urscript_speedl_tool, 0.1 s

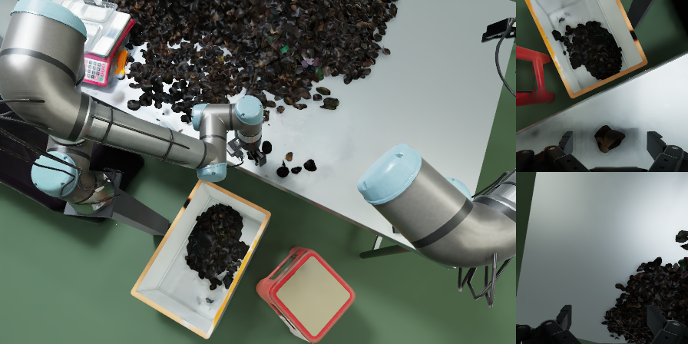R 628 587 569, 2 88 47, -100 -1 5, 88. L -17 991 417, 0 100 0, -62 0 79, 87. Camera 1009, 1 94 33, 100 -1 0

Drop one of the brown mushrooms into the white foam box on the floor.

speedl(in_tool([0.000, 0.000, 0.000, 0.00, 0.00, 0.00]), a=5) # right
rq_move(0) # right
speedl(in_tool([0.000, 0.000, 0.000, 0.00, 0.00, 0.00]), a=5) # left
rq_move(12) # left
